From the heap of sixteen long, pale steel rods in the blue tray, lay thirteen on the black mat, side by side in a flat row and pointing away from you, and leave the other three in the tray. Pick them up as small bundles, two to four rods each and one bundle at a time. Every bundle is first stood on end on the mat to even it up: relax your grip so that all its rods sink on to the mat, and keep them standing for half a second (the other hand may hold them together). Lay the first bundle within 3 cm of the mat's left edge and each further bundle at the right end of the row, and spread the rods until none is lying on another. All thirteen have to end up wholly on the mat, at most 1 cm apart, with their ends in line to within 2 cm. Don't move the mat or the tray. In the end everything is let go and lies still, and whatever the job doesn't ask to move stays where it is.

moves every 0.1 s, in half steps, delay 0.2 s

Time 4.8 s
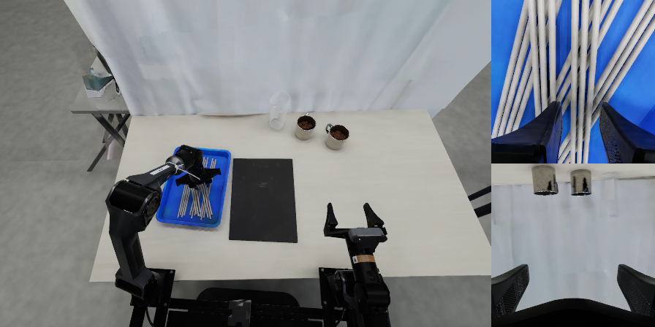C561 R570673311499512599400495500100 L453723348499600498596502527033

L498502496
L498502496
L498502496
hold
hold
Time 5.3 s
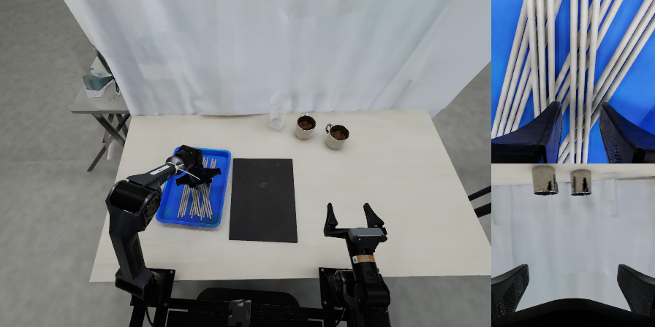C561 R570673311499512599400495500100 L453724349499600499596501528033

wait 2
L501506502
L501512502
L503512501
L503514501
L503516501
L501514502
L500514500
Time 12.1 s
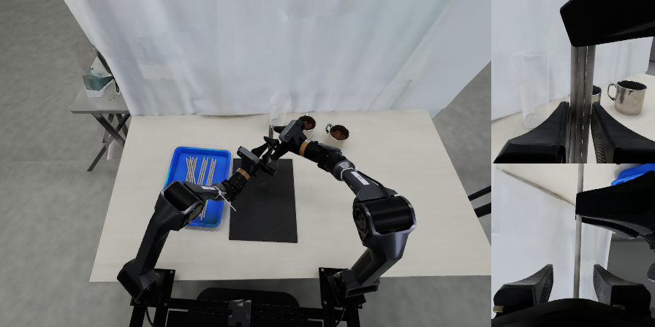C561 R517676377432536564434509425045 L520693375566495575575499434018

L502484499
L500496500
hold
hold
hold
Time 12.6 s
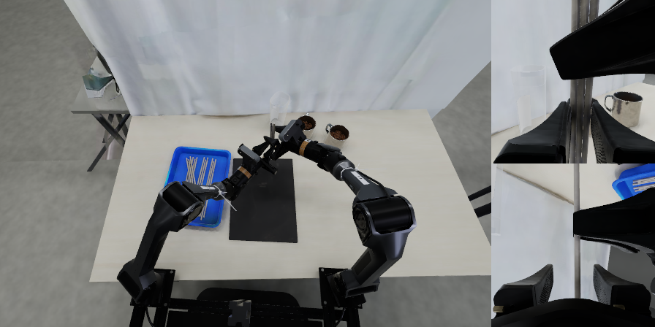C561 R517676377432536564434509426045 L521689375566491575575500434018

R500518500500500500465 L498518501496500502500
R500536500500500500465 L499532503495500503500
R499546498498500501479 L498540501494500505500
R500552496 L498544501494500505500
R502536495 L498534501495500504500
R502520495 L498524501
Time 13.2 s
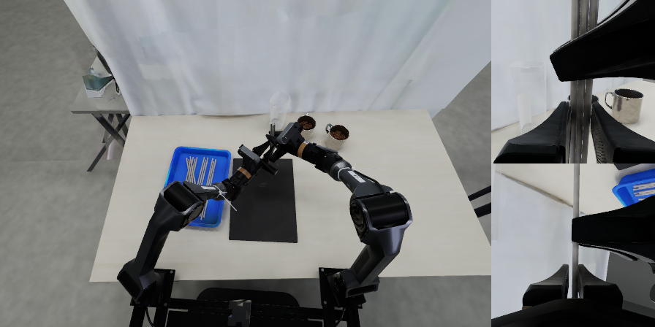C561 R516682378432536564434509426009 L521692375566493575575500434018

R502508495 L498516501
R501504493 L498514501
R501504493 L498514501
R501506493 L498514501
R502504495 L498510501
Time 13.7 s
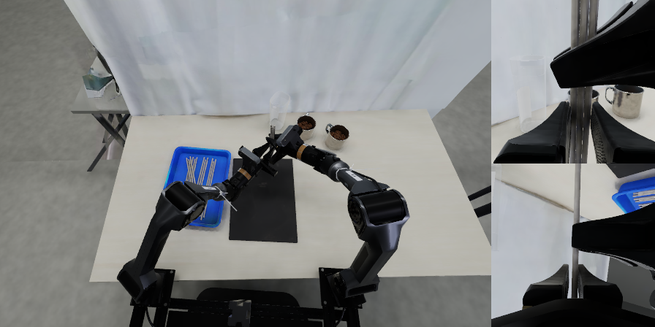C561 R516684378433536564434509426009 L521693375566494575575500434018

L498506501
hold
hold
hold
hold
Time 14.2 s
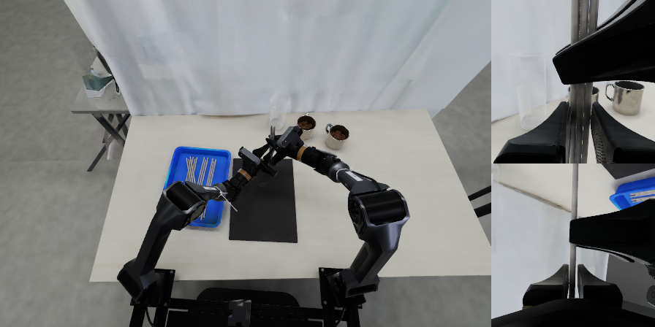C561 R516684377432536564434508425009 L521695375566495575575500434018

hold
L500500500500500500514
L500502500500500500506
L501504502
L504510505
L504514505
L502518504
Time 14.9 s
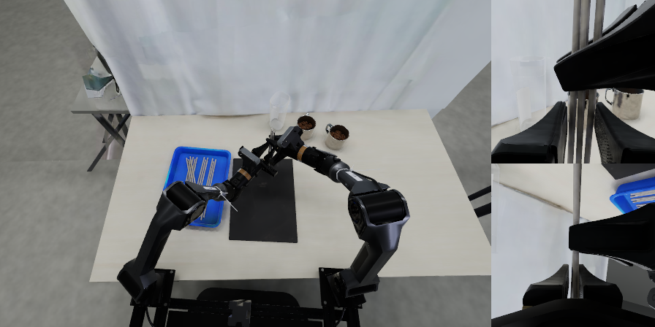C561 R516684377432536564434508425009 L521693375566492575575500434024

L500522500495500504500
L500522500495500504500
L500520500495500504500
L499520498495500504500
L499518498495500503494
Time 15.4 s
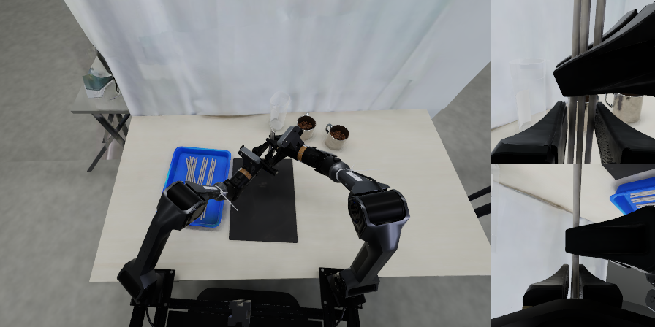C561 R516684377432536564434508425009 L521692376566492575575500434024

L499514498495500503494
L497510499496500502488
L497508499497500503489
R497488499 L499498498498500501490
R497476497 L499486498500500500494
